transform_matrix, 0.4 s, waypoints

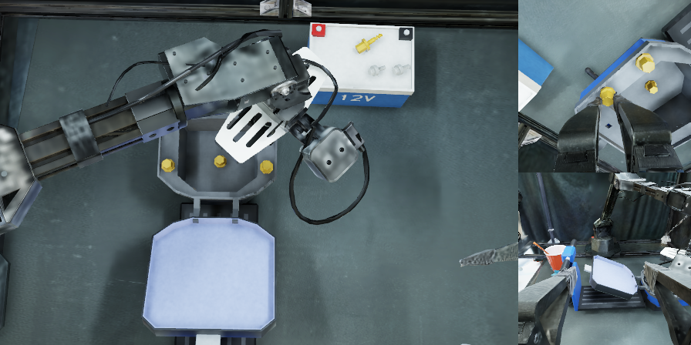R -1 -170 308, 1 100 4, 100 -1 1, 69. L 222 17 108, 0 1 -100, -74 67 0, 11. Camera 9 18 883, 19 1 -98, 2 -100 -1
right matrix: -0.011 1.000 0.008 -0.001 -0.039 -0.009 0.999 -0.170 0.999 0.011 0.039 0.308; gripper: 0.069
left matrix: -0.670 -0.742 0.002 0.222 -0.742 0.670 0.006 0.017 -0.006 0.003 -1.000 0.108; gripper: 0.011

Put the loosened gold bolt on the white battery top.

right matrix: -0.011 1.000 0.009 -0.001 -0.040 -0.009 0.999 -0.170 0.999 0.011 0.040 0.308
left matrix: 0.041 -0.999 -0.006 0.222 -0.999 -0.041 -0.006 0.016 0.006 0.006 -1.000 0.109; gripper: 0.000
